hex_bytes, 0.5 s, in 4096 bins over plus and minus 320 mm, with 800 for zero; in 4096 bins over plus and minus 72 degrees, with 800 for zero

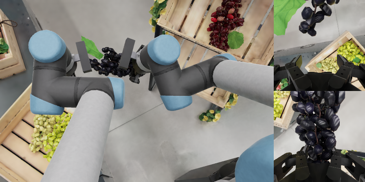R -11 707 403, -28 90 33, 25 -26 93, 42. L -233 686 371, -9 96 28, 27 29 -92, 76. Camera 1566, 0 92 40, 100 0 0

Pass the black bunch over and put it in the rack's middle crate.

5F49EE5FF656858B09FA270A8367DC8008008001AF
